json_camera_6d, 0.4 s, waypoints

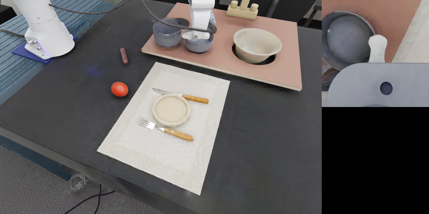R 123 -270 649, 4 57 82, -2 82 -57, 34. Camera 499, -1 -59 -81
{"arm": {"position": [0.123, -0.270, 0.649], "rotation": [0.999, -0.001, -0.042, -0.023, 0.819, -0.574], "gripper": 0.034}}

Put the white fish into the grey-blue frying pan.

{"arm": {"position": [0.144, -0.298, 0.684], "rotation": [1.000, 0.014, -0.026, -0.026, 0.807, -0.590], "gripper": 0.000}}
